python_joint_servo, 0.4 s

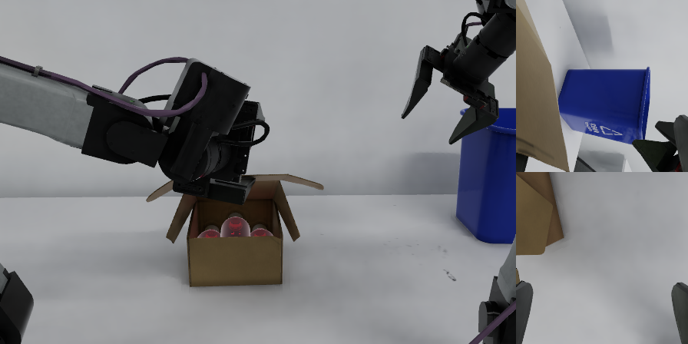R joints -11 90 101 -73 -26 10, 330 -290 287, 49 35 -80, -11 -88 -46, 87. L joints -74 70 49 -6 -62 -108, 225 10 269, 96 -16 -22, 20 -16 97, 87. Camera -398 -15 464, 94 2 -35, 2 -100 0
right.servo_j([-0.188, 1.565, 1.758, -1.281, -0.454, 0.168])
right.gripper.move(0.087)
left.servo_j([-1.294, 1.229, 0.856, -0.109, -1.077, -1.880])
left.gripper.move(0.087)

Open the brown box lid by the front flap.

right.servo_j([-0.112, 1.727, 1.669, -0.951, -0.869, 0.567])
left.servo_j([-0.956, 1.331, 1.285, -0.341, -0.718, -1.708])
